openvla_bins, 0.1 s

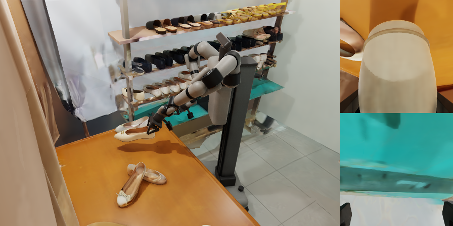R 62 -14 1950, -44 42 79, -69 41 -60, 79. L -126 99 1479, -59 69 42, 9 57 -82, 53. Camera 1191, 0 -83 -56

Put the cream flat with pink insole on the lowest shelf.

128 128 128 128 128 128 224 128 129 128 128 128 128 34
